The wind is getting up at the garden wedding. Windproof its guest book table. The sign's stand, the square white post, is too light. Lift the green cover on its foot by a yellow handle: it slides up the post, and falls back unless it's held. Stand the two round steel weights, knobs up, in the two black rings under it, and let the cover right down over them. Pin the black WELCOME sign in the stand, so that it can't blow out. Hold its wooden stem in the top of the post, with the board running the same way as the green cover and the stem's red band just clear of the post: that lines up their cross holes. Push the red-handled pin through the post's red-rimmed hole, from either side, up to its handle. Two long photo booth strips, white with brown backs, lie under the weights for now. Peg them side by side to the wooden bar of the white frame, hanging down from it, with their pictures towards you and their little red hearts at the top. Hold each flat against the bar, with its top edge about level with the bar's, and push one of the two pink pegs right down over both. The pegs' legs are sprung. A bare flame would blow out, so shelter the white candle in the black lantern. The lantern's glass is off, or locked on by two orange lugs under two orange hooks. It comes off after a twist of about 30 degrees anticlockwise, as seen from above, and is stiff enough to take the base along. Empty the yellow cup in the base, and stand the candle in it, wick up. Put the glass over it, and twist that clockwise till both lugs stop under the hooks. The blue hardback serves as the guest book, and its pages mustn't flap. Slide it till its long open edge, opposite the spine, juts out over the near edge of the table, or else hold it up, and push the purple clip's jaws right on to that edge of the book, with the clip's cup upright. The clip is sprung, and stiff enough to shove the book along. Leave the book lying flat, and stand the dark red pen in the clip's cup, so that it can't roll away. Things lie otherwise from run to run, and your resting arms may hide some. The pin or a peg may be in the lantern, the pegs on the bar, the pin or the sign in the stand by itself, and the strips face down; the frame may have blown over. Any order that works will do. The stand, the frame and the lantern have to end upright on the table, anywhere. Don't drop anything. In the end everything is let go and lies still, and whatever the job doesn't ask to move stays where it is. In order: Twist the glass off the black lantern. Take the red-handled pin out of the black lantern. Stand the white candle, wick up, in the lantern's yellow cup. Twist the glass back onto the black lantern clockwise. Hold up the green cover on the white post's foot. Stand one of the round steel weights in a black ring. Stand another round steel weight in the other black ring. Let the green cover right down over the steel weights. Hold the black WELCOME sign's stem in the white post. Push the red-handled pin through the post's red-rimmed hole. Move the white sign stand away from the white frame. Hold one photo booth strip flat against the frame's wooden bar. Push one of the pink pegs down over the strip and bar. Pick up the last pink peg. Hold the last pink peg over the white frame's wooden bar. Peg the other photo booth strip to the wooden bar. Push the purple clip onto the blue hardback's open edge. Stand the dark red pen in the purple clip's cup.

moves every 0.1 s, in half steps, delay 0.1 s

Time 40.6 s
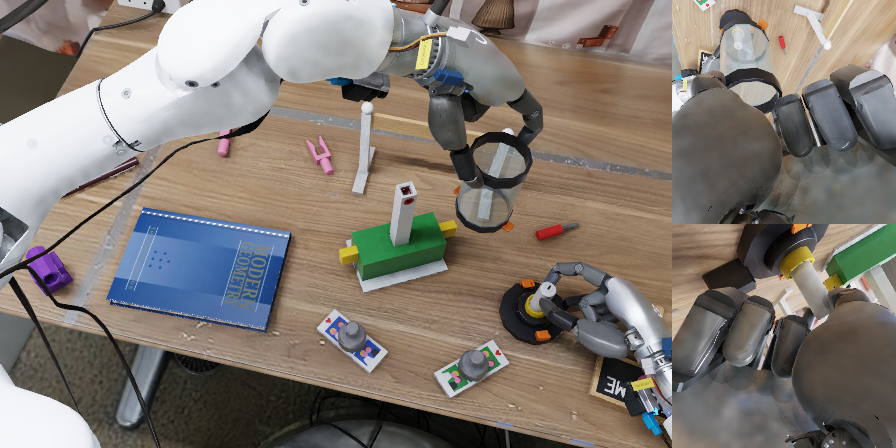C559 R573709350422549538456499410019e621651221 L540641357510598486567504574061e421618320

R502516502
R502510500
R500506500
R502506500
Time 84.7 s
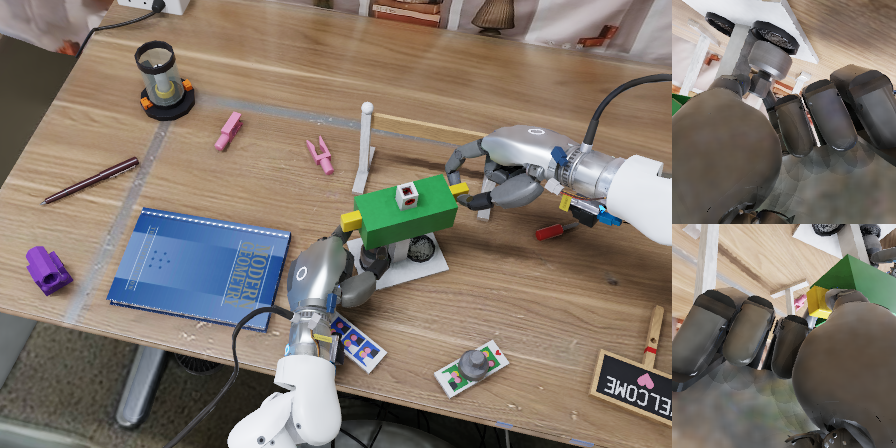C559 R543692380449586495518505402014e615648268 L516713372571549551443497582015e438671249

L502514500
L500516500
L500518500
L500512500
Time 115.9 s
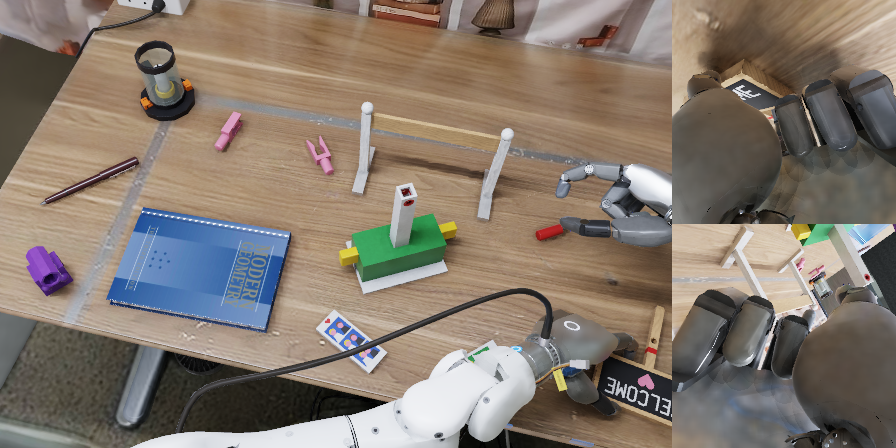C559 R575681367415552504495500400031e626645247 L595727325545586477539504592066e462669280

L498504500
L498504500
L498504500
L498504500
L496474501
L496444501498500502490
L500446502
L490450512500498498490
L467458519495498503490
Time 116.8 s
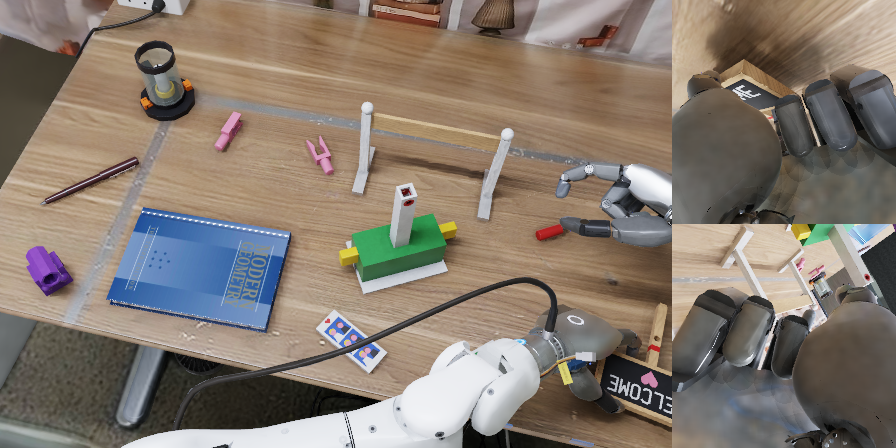C559 R575681367415552504495500400031e626645247 L594722324543587475539507592066e461669280

L456456523495496503490
L456454525494496501490
L456458523492496502490
L456462523492496502490
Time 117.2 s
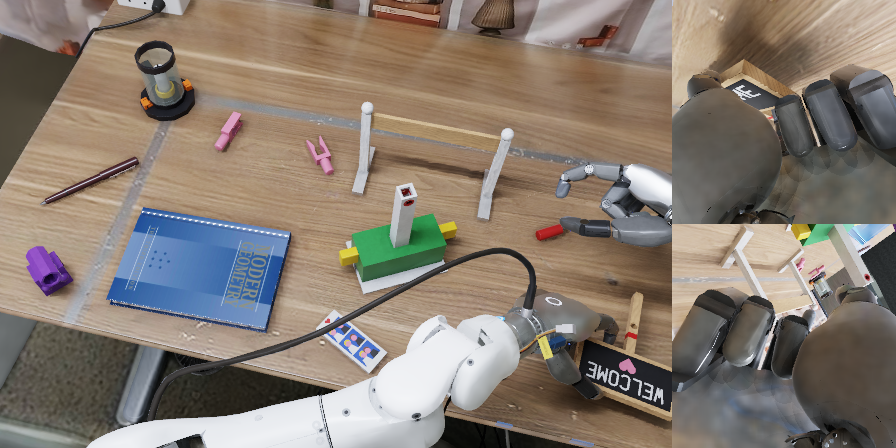C559 R575681367415552504495500400031e626645247 L584716327540587471537514592066e454668282

L456460523492494502490
L456460523490494502490
L457458521490494500490
L458456523490494500490
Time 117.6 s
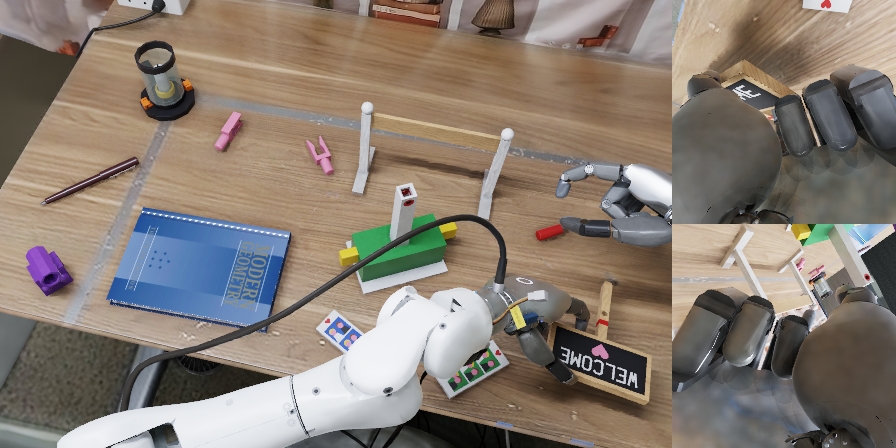C559 R575681367415552504495500400031e626645247 L574710330538586465533523591066e448667284

R501510504503498485500 L457452521490492500490
R502520508506496470500 L459450521488492500490
R502518512509496463500 L461446520488492500490
R500518512509496463500 L462444522488492500490
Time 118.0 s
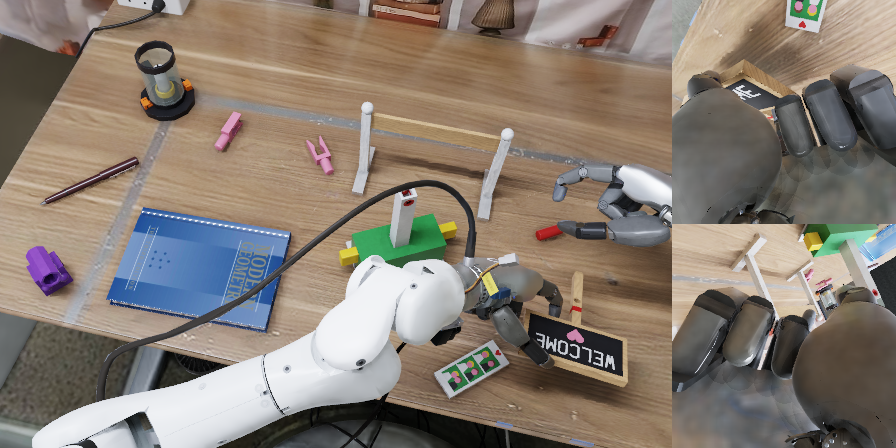C559 R575685368423564504496503400031e627643248 L565703332538582457528534590066e443665286

R498518511507496464500 L462436522485490499490
R498516509507496466500 L460430523482490500490
R499506506506498478500 L473444520490492500490
R499508504504498481500 L474442522489492498490
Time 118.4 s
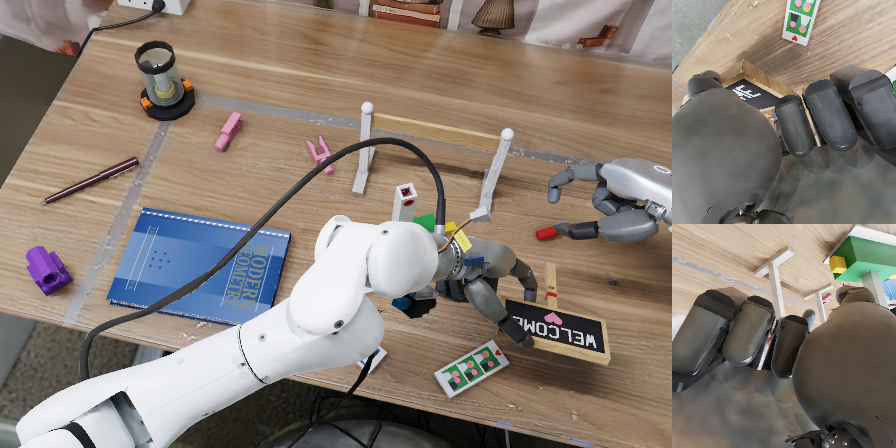C559 R575689370441580506500508400031e629640248 L556694334539577449522546586066e441663291

R501516506505498474500 L468436513482490500490
R499512506505496476500 L466434523484488499490e483466548
R497510507505496476500 L470430525483490497490e479458555
R502514508505498474500 L463428526482488500490
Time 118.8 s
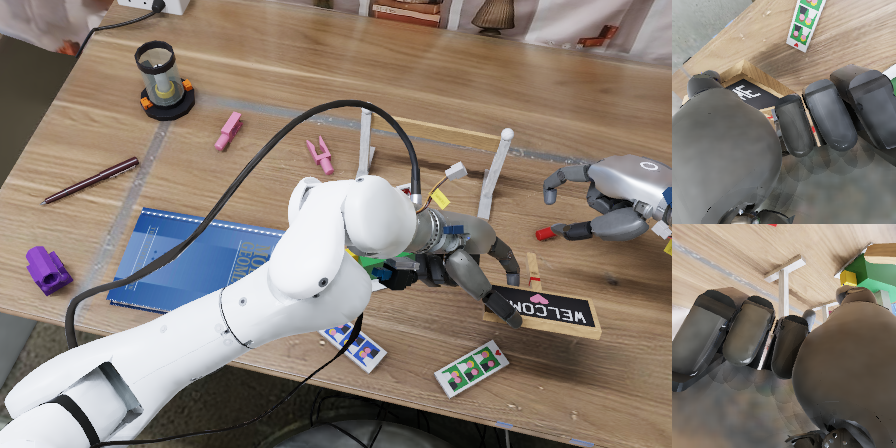C559 R575692371455589508504511401031e630639249 L550684335542569441516559579066e439658297

R499512506505498476500 L467430527484488499490
R499514504505496474500 L469432527484488499490
R499518506505496473500 L465432528479488498490e474440552
R497514507503498477500 L470440531484490499490e471440547
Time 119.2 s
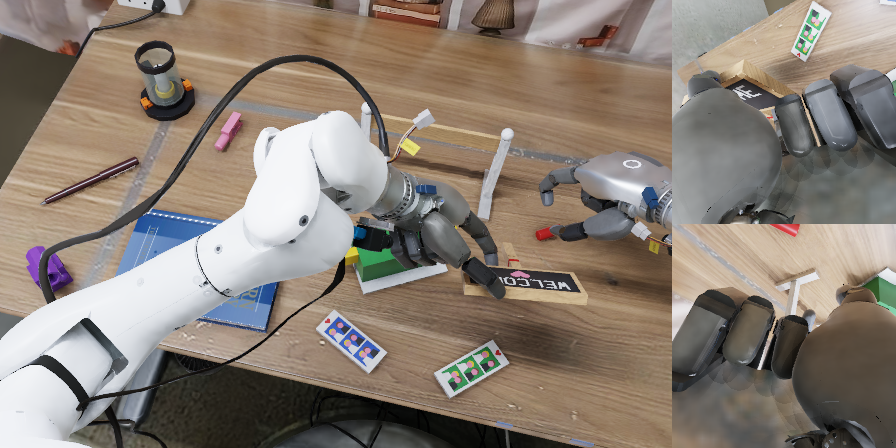C559 R576695372472595511508514401031e630639250 L542673337546558433510572569066e436650306

R495514507505498474500 L464442544486488501490
R495518507506496468500 L465438536477486499490
R491512504504496479500 L476454532485490499490
R491512504506496478500 L478458533487492499490e479450527
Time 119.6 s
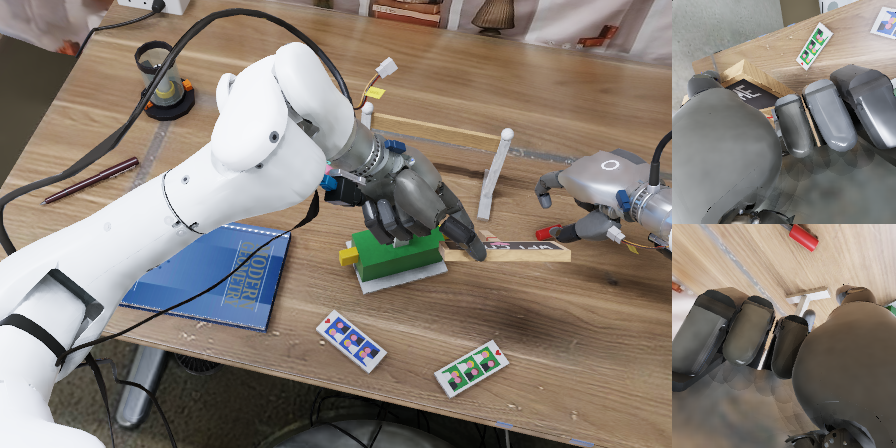C559 R576699374491599514512515402031e629640251 L535663343552547428505582557066e431640313

R500518508508496468500 L474454530479490498490e475442528
R491522508507494466500 L463452550482486502490
R489522508505494466500 L467452548482486502490
R491524508505496464500 L470456543480488500490
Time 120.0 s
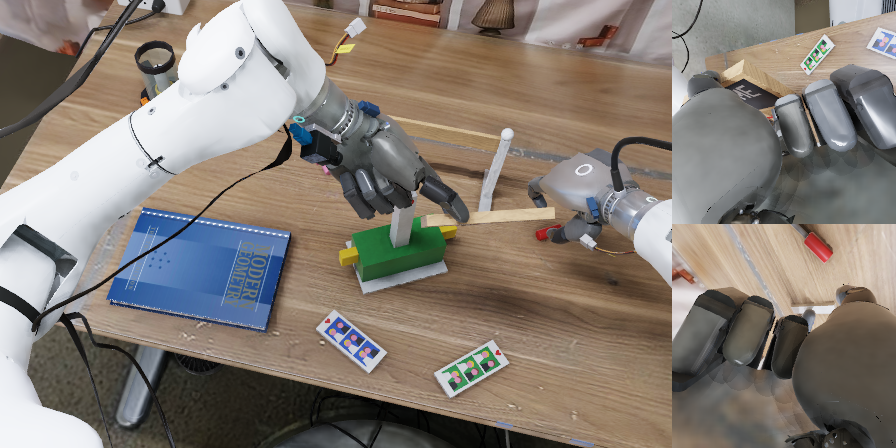C559 R577703376514597519519516403031e627642254 L530655347556534425503590543066e427630318

R492522510507496464500 L468458552482486502490
R489524508507494464500 L471460549480488500490e488434519
R489526508507494464500 L471462549480488500490
R491528508507496464500 L470464551480488500490
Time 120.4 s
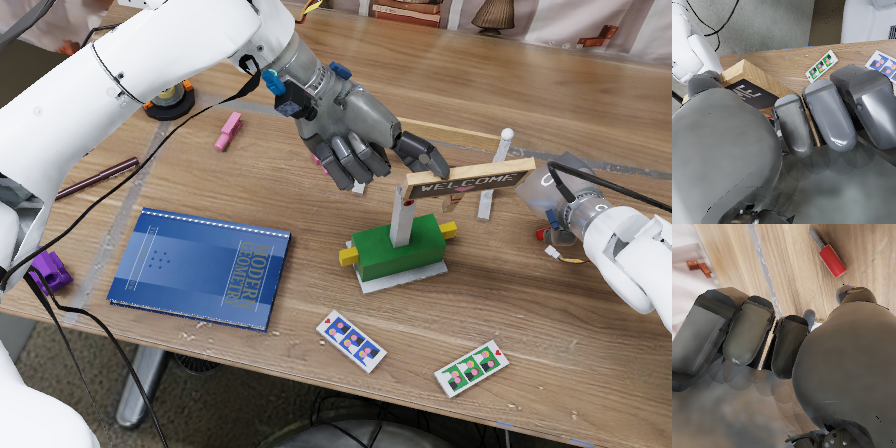C559 R577707378539589525526515405031e622645259 L524648355562521425500596527066e424617322

R495528505505496464500 L472464545477490499490
R499530504505496466500 L472466545477490499490e504438518
R505530505505496466500 L473466546478490501490e508432519
R502522500502498481500 L479480535490492502490
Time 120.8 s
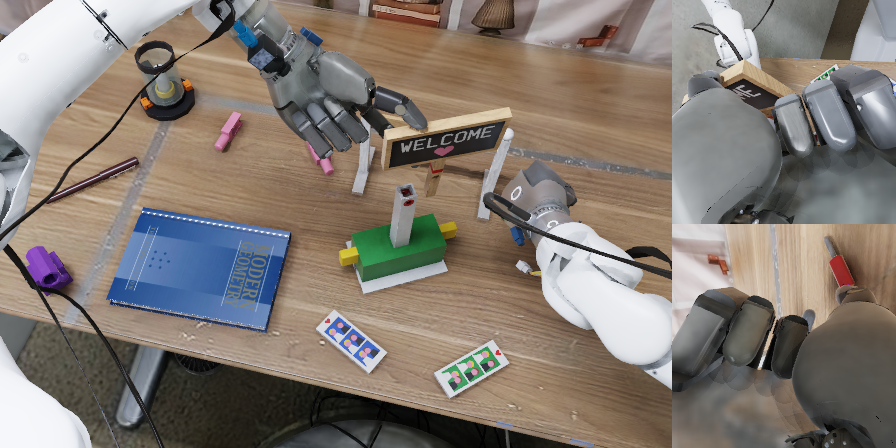C559 R577712380560574530532512406031e617649263 L518641363568506427500600509066e425608325

R506528501 L485484528490494500490
R516530507 L486484523485496499490
R517534505 L484486530486494501490
R508522500 L491490518494496501490
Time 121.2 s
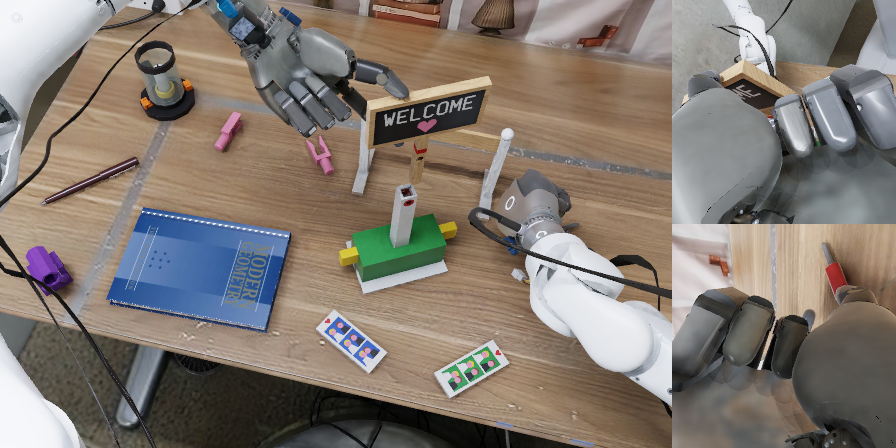C559 R579717381564571531533511406031e615650264 L515638369571498430501600498066e426600327

R504510499 L496506509
L502514500
L502516500e500484500
L504514499e500478500
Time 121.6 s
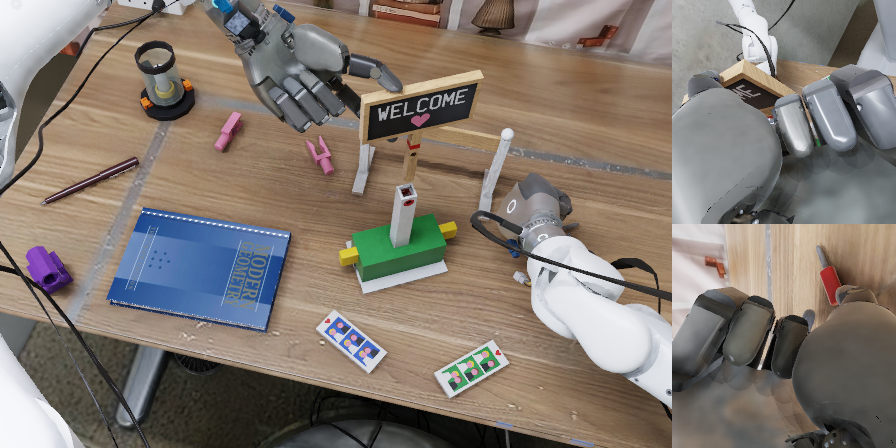C559 R580719381564571531533511406031e615651264 L514640370572497431500600496066e427597328

L496514503
L498512500500500502490
L502512500
L504508499
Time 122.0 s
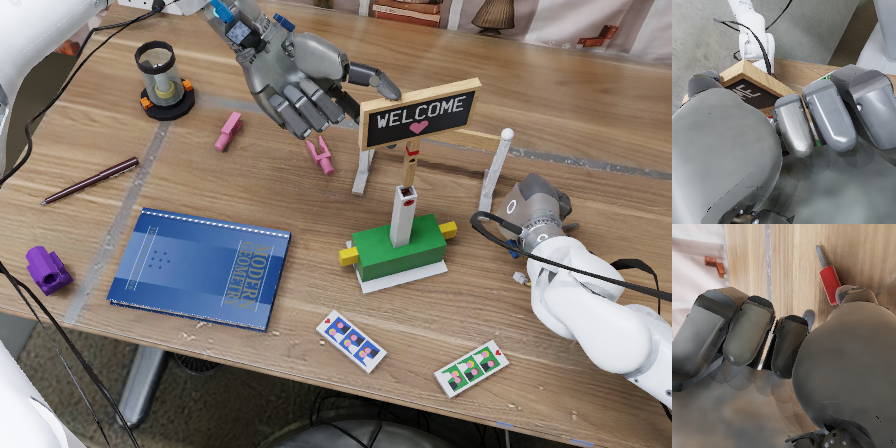C559 R580719381564571531533511406031e615651263 L513643371573497431500600496066e426595328

L504502497e502488502
L504498499e502486502
hold
hold
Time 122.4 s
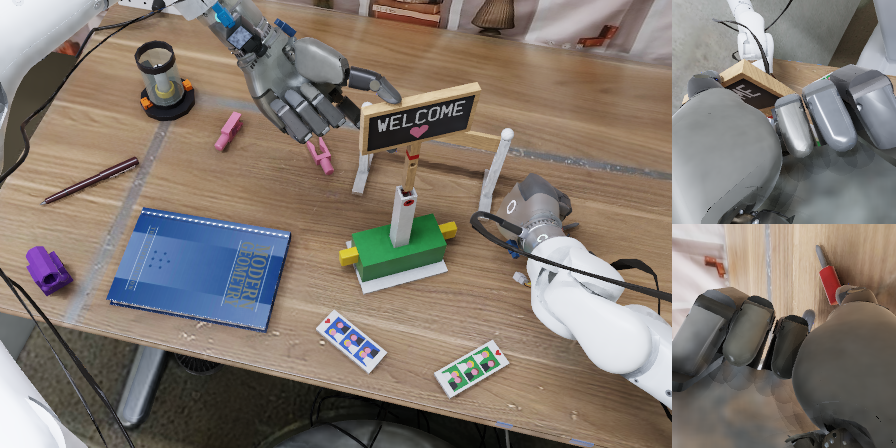C559 R580719381564571531533511406031e615651263 L513644370573497431500600495066e427594328

L504498499
L504496497
L504496499
hold
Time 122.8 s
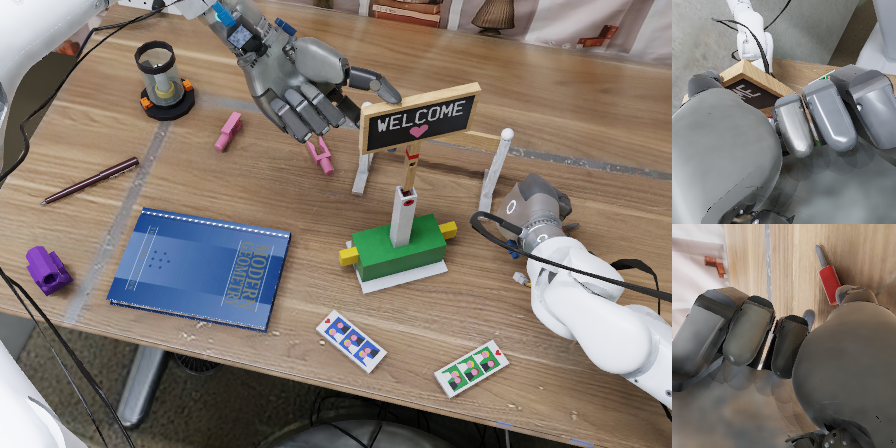C559 R580719381564571531533511406031e615651263 L514644370573497431499600495066e427594328

hold
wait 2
R502504502
R507508503
R511510502
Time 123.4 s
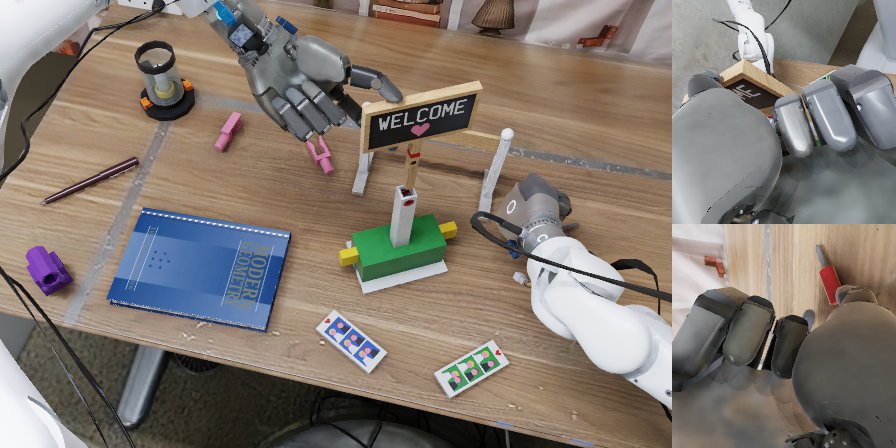C559 R580719382564571531533511406031e614651263 L514643370572497431500600496066e427594328

R511512504
R511512504502500500500
R511512504
R511512502
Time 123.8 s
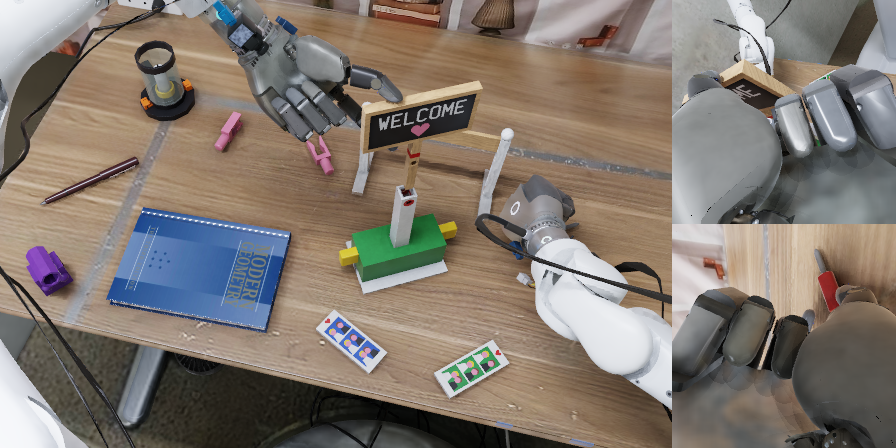C559 R582721383564570532533512407031e614651263 L514643370572497431500600496066e427594328

R511512502500500502500
R511510504
R513512501
R515510503502502500500
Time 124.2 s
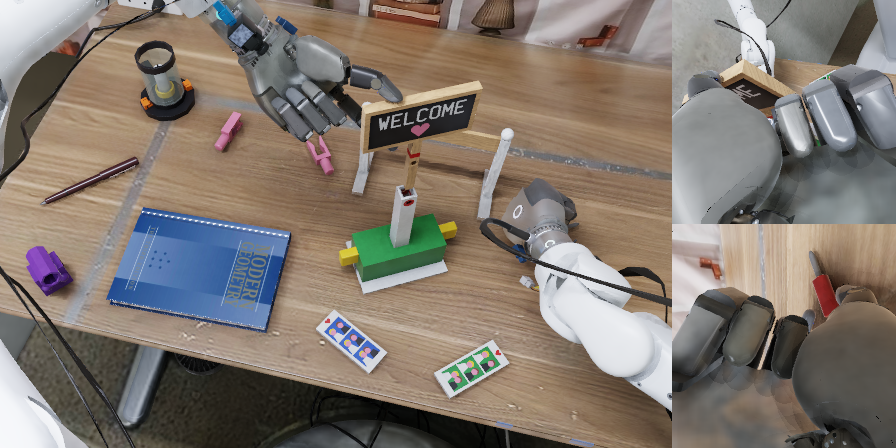C559 R583724383563571532534513407031e614651263 L514643370572497431500600496066e427594328

R511508504
R506504501
hold
hold
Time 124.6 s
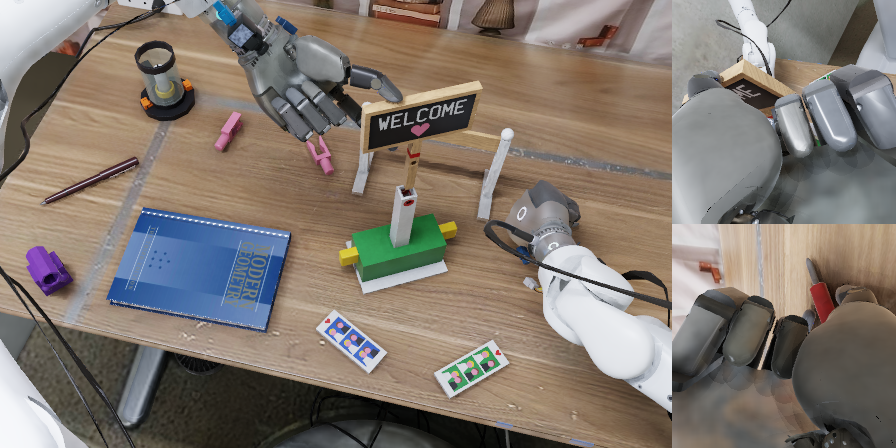C559 R585725383563570532533513407031e614652263 L514643370572497431500600496066e427594328

hold
R502502502500500500468
R502506502500500500468
R502504500500500500491
R502504498500500500491
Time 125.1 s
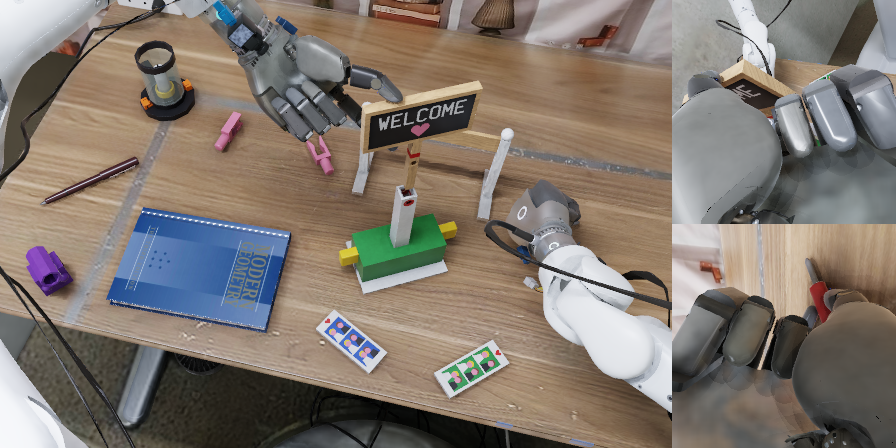C559 R585725384563570533533514407012e614652263 L514643370572497431500600496066e427594328

R500504498500500500491
R502504498
R502504498
R502504498
R502504498
R502504498
R502504498
R502504498
R502476498498498500491
R502448498498494498491
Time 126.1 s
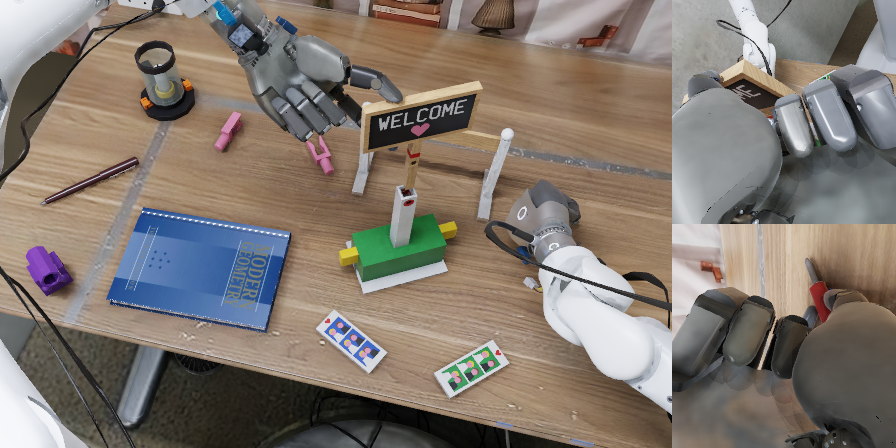C559 R585725383563571533534514407012e615651262 L514643370572497431500600496066e427594328

R489436496499482496491
R474438495501472496491
R464456485501468496491
R459464482501468496491
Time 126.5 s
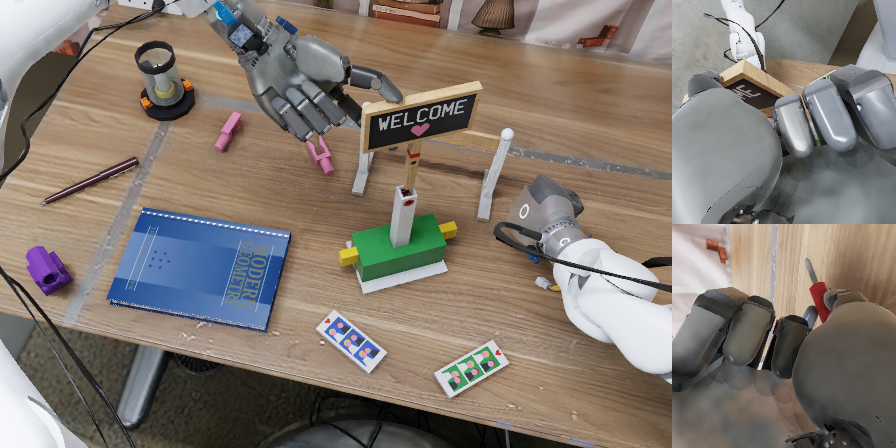C559 R582717381559570540547511412012e621646261 L514643370572497431500600496066e427594328

R457468478499468494491
R457468478499468494491
R457466480499468494491
R459468478499468494491
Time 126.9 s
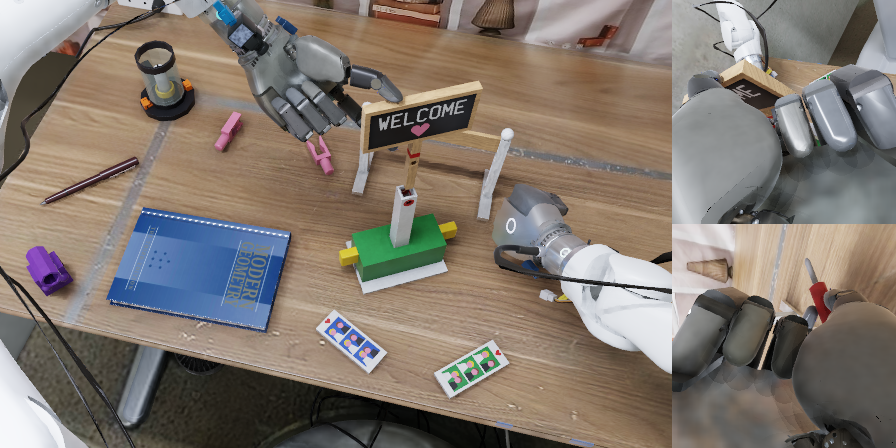C559 R573712376551569552566507425012e626640259 L514643370572497431500600496066e427594328

R459466480499468496491
R461466479499468494491
R461464481499470494491
R459464482501470494491
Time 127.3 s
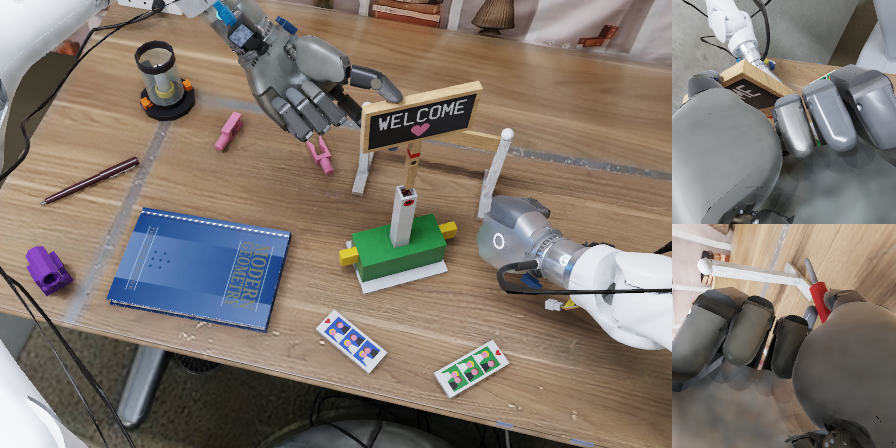C559 R564707370540568561582503442012e629635259 L514643370572497431500600496066e427594328

R459464482501468494491
R461466479499468494491
R463464481499470496491
R461464481501470496491
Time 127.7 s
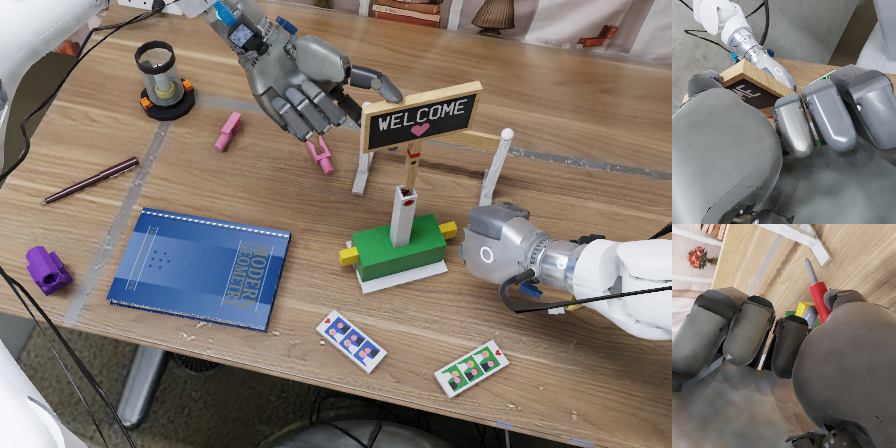C559 R556701365528568567593499462012e631631261 L514643370572497431500600496066e427594328

R461466481501468494491
R461466479499468494491
R459464482499468494491
R459464480501468494491
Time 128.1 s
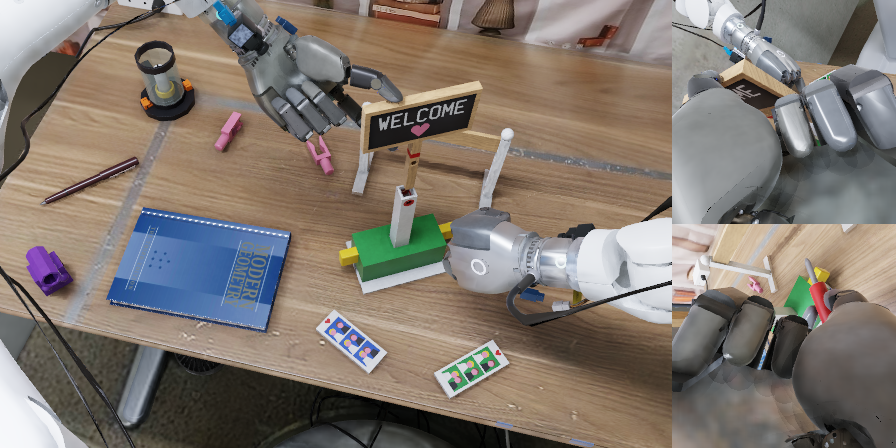C559 R548696360515569571599495484012e631627265 L514643370572497431500600496066e427594328

R459464480501468496491
R459466478499468496491
R461466478499470494491
R461466479501470494491
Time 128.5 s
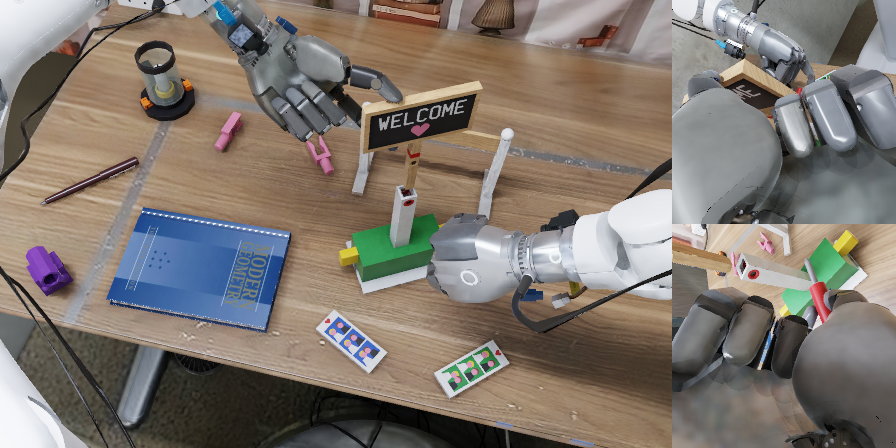C559 R540691354501570571599492507012e630624270 L514643370572497431500600496066e427594328

R476476491502480498491
R477480499502482498491
R473482499499480496491
R471478500499482496491
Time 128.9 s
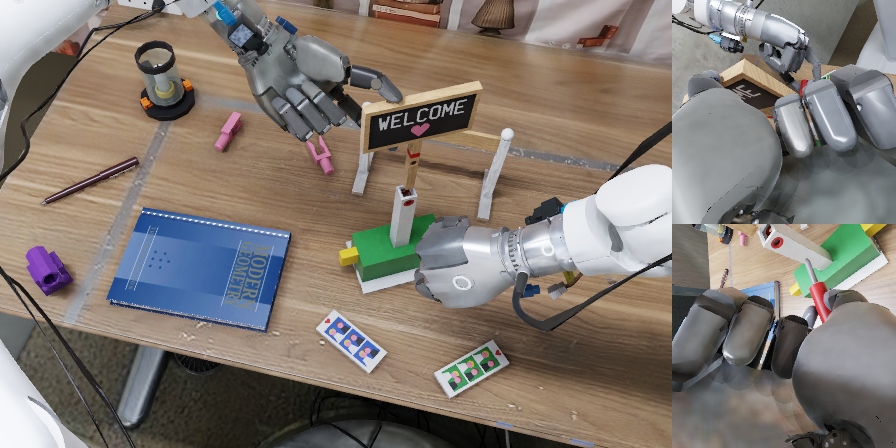C559 R534687351491571570597489523012e628622275 L514643370572497431500600496066e427594328

R486486513502490498491
R494492520
R496496521
R493496518
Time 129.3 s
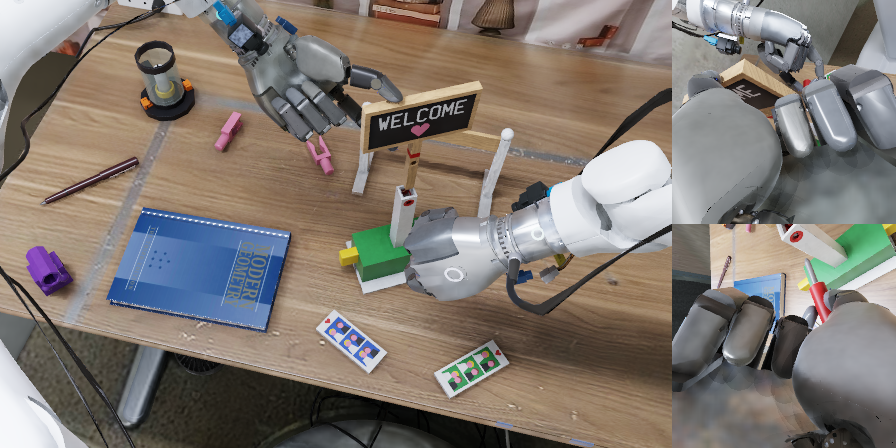C559 R531685353488571569595488529012e626620280 L514643370572497431500600496066e427594328

R495496517
R493496518
R495496517
R496496509
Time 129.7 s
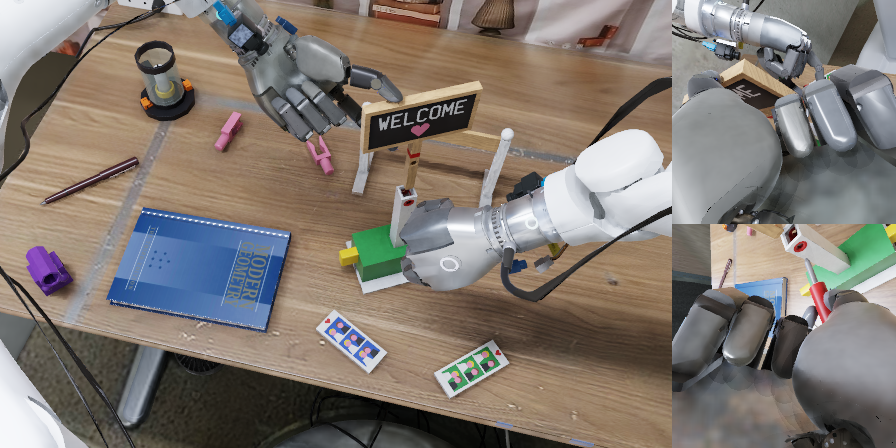C559 R530685356488571569595488529012e624620282 L514643370572497431500600496066e427594328

R497494505
R498494502
R498496502
R498496502
R498496502
R498496502
hold
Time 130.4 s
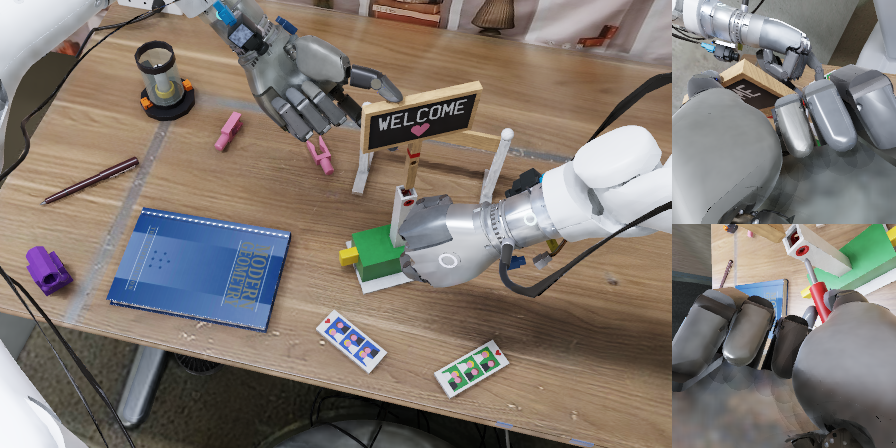C559 R530685357488571570595488529012e624620283 L514643370572497431500600496066e427594328

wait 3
L500506502
L499512504
L498514502500498500490
L498516500
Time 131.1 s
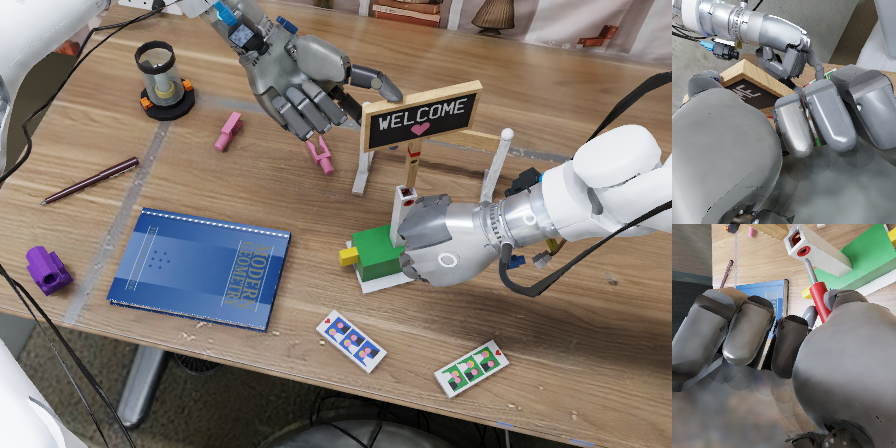C559 R530684357488571570595488529012e624620283 L514644371573498431500600496066e427594328

L500516498e500488500
L500516498e502484502
L493520504
L496516503
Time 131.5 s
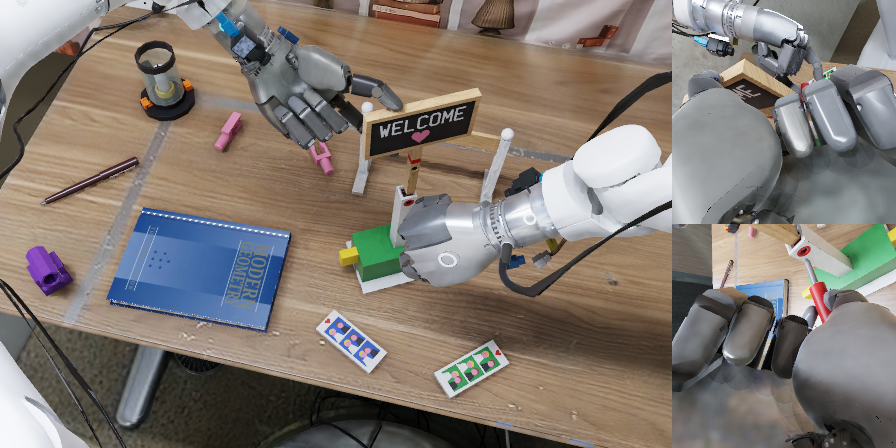C559 R530684357488571570595488529012e624620283 L514647371573497432500600496066e427593328

L500516500
L500520498
L498522498
L500500500
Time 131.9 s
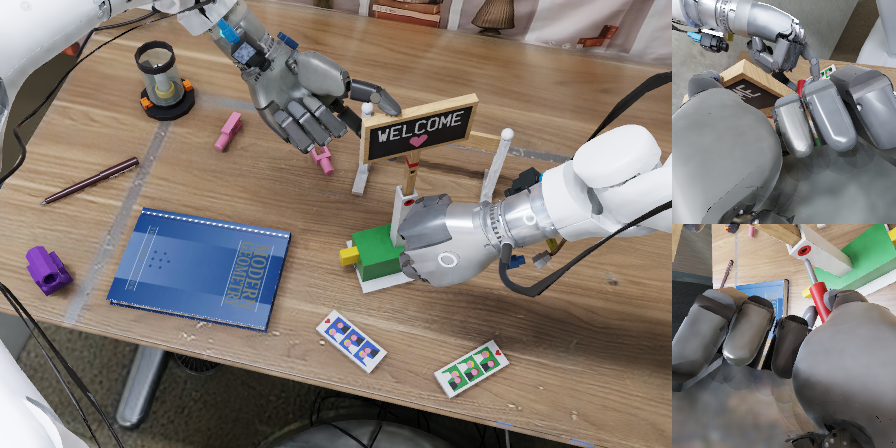C559 R530684357488571570595488529012e624620283 L514650371573497432500600496066e427594328

L500500500
hold
hold
hold
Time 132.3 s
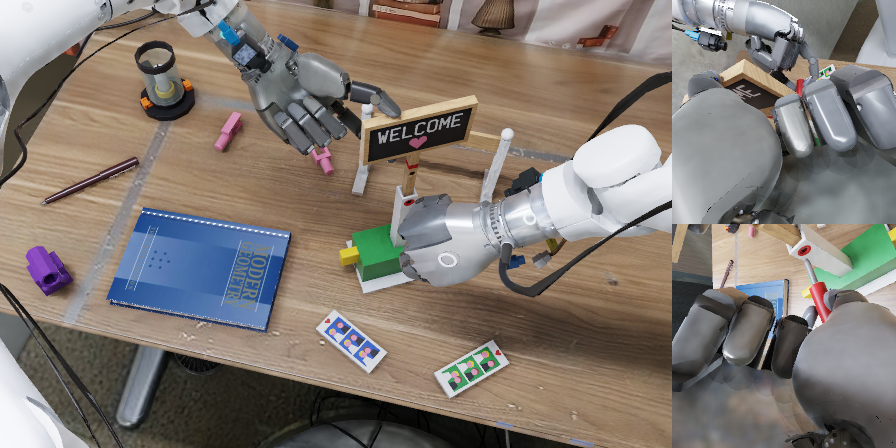C559 R530684357488571570595488529012e624620283 L514650371573497432500600496066e427594328

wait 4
L500506500
L500512500
L500514500
L500514500
L500516500
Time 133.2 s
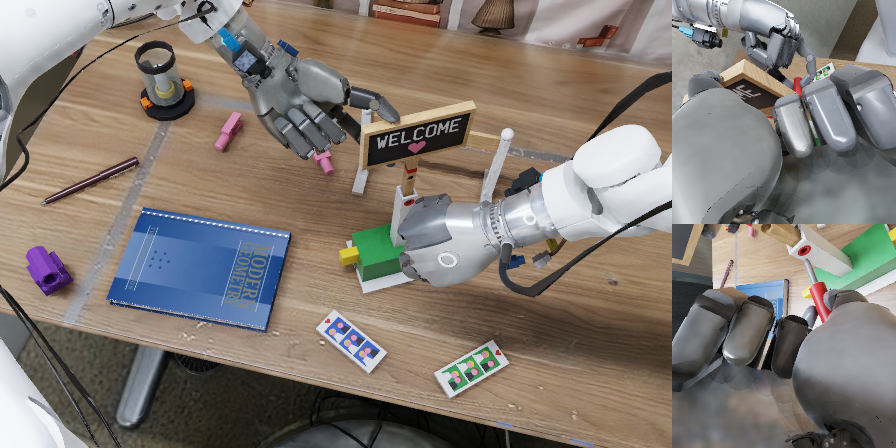C559 R530684357488571570595488529012e624620283 L514653371573497432500600496066e427595328

L500516500
L500516500
L500516500
L500516500e502494502
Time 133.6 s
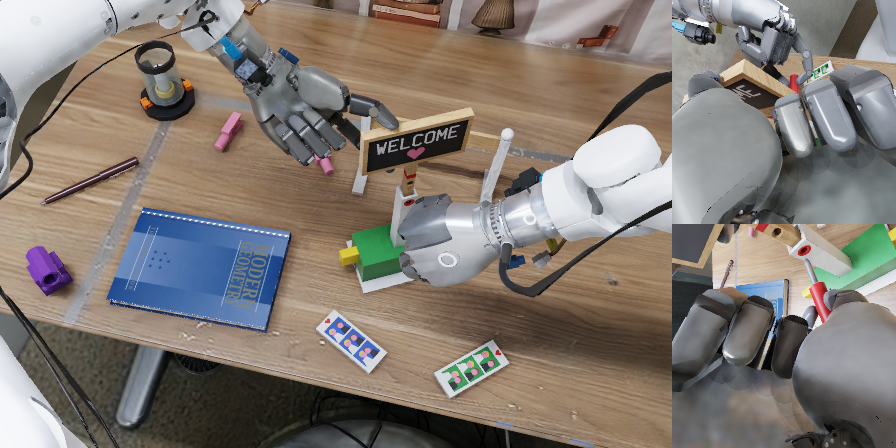C559 R530684357488571570595488529012e624620283 L514656371573497432500600496066e428597328

L500514500e502492502
L498512500
L500512500
L500514500
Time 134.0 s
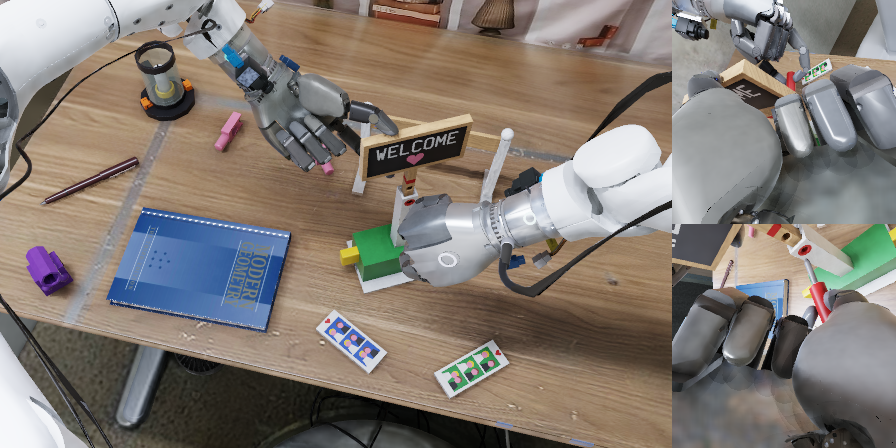C559 R530684357488571570595488529012e624620283 L514658371573497432500600496066e428596328

L498518500
L498518500
L498518500
L500518498
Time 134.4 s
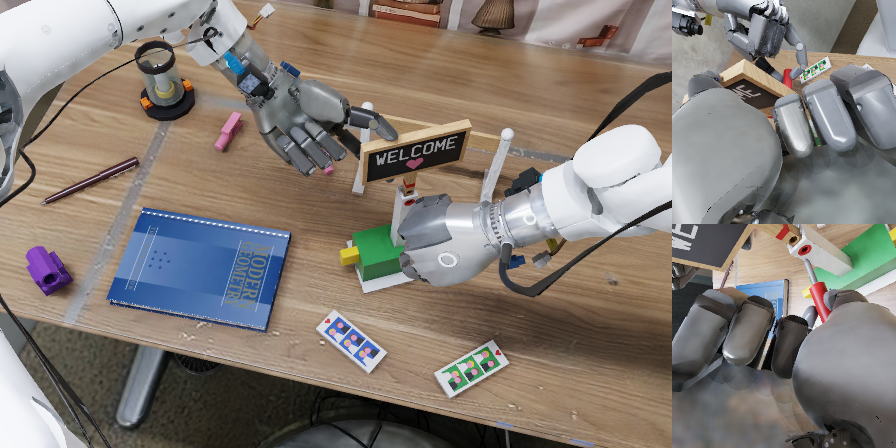C559 R530684357488571570595488529012e624620283 L514661371573497432500600496066e429598328

L500518498
L498518500
L498514500
L498510500
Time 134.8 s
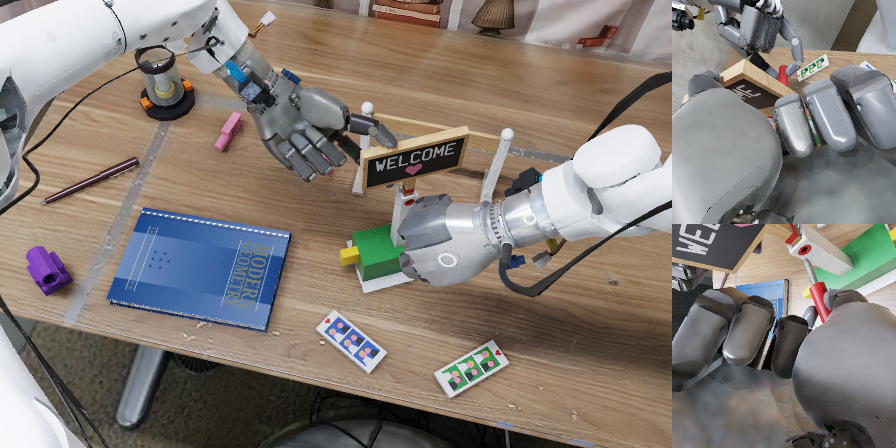C559 R530684357488571570595488529012e624620283 L514664371573497432500600496066e429599329

L500504500
hold
hold
R499500506
R499500513498500498491
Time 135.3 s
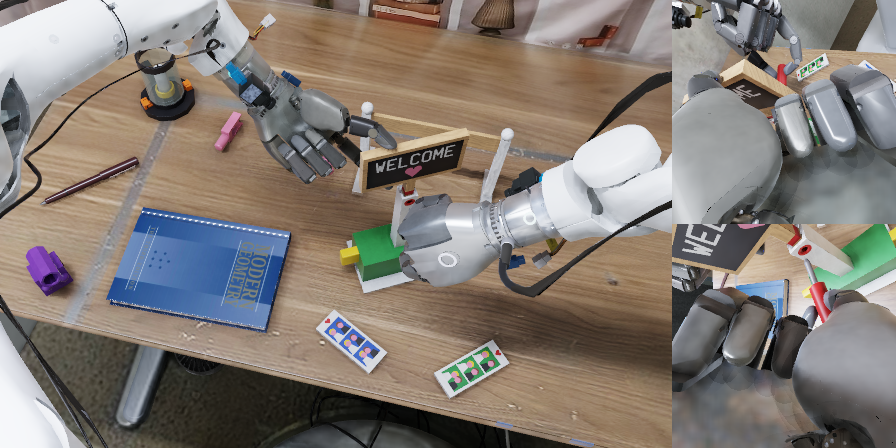C559 R530684357487571570595488529012e624620283 L514664371573497432500600496066e429600329

R499502515
R499502515
R499504515
R499502516
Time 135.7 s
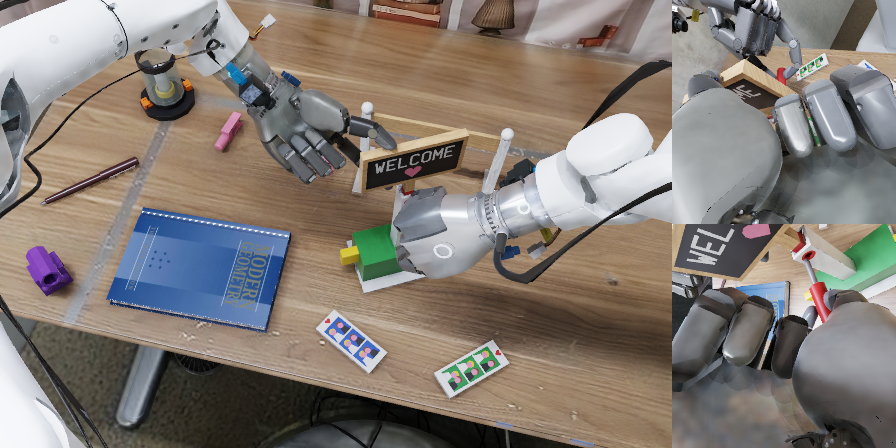C559 R529684359487572569595488530012e622620285 L514665371573498432500600496066e429600329

R500500520
R500500500500500500491 L501498496
R500500500 L501498496
L503498495
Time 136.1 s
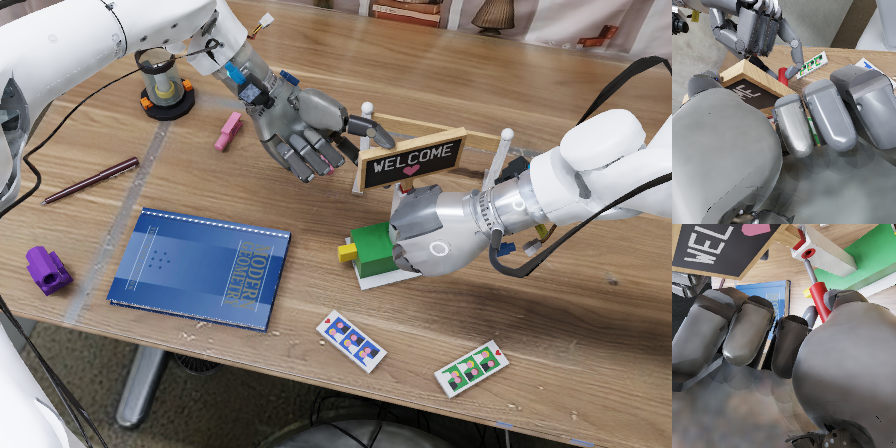C559 R528685359487572568595488530012e621620287 L514665372573498432499600497066e429600329

hold
R504500497
R505500493
R505500493
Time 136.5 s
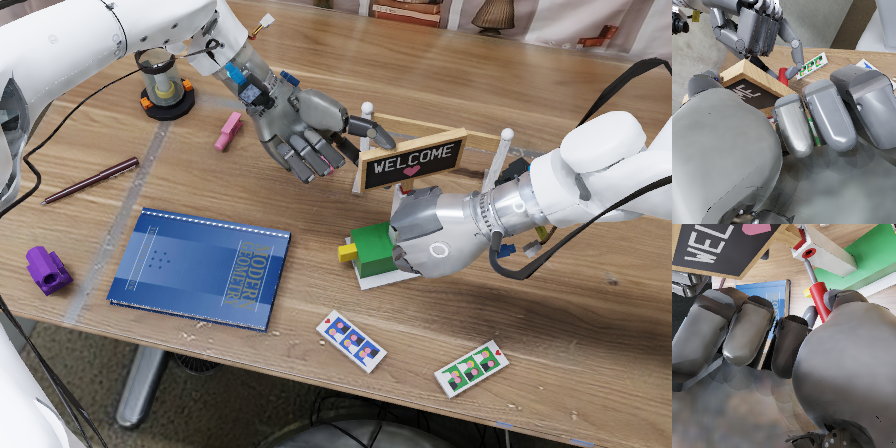C559 R528685359487572568595488530012e621620286 L514665372573498432500600496066e429600329

R504500497
hold
hold
R505502503
R509500506500504500491
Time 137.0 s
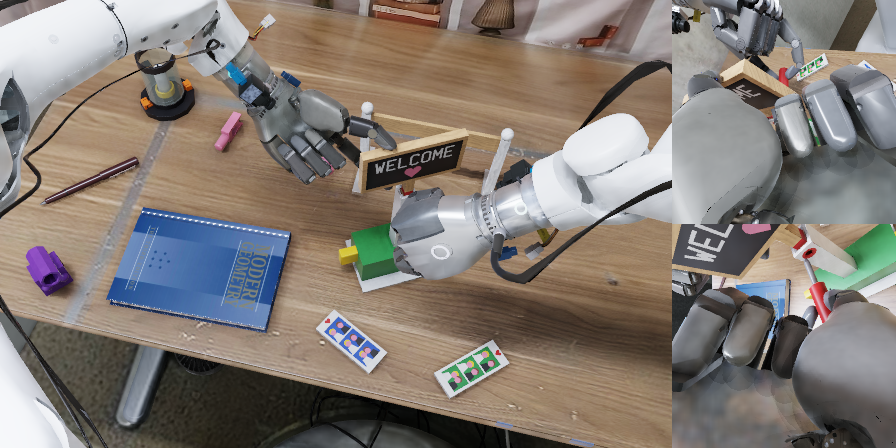C559 R528685358487572568595488530012e621620286 L514665371573497432500600496066e429600329

R506500511
R503500516
R500500518
R500500500500500500491
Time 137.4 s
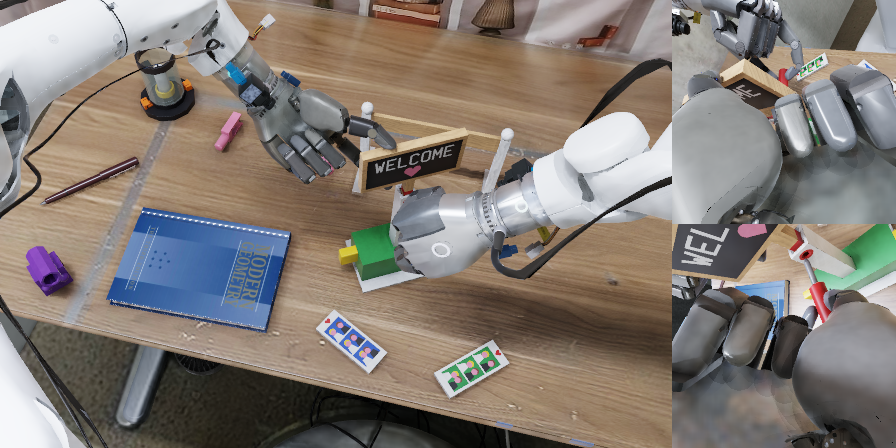C559 R528685359487573567595489529012e621620286 L514665372573498432500600496066e429600329

R500500500
hold
hold
R502500498
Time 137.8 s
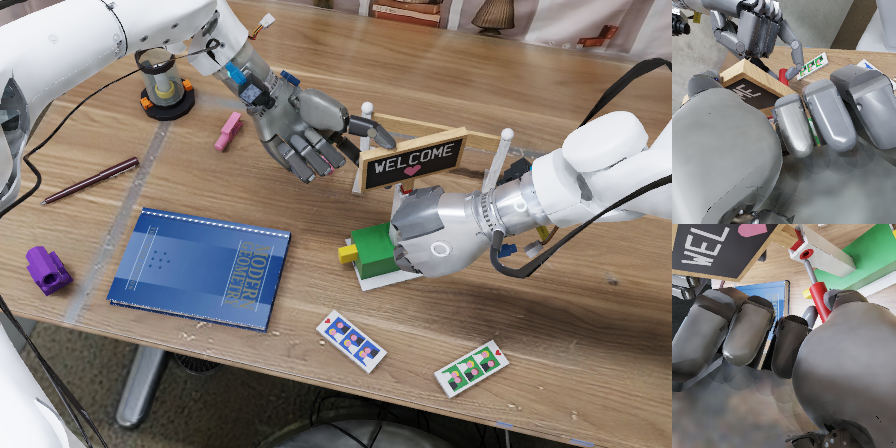C559 R528685359488573568595489529012e621620286 L514665372573498432500600496066e429600329

R503500493
R503500495
hold
hold
hold
